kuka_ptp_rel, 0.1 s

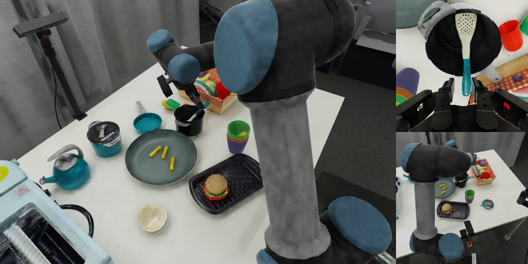R joints -207 -61 94 -118 -115 -80, 562 -255 128, -26 -34 -91, 81 -59 -1, 28. Camera 121 390 757, 40 -58 -71, -82 -57 0

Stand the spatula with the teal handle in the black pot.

PTP_REL {A1 0.34, A2 -0.77, A3 -1.57, A4 2.55, A5 0.01, A6 0.43}
GRIP(67.7)
